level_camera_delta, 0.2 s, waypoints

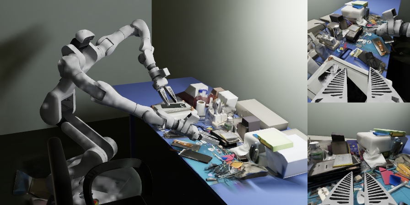R 339 789 1552, 91 41 5, 5 0 -100, 29. L 110 673 1853, 48 78 -41, -67 3 -74, 61. Camera 841, 0 34 94, 100 0 0

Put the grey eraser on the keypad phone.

R500500500500500500499 L493488517499502499501
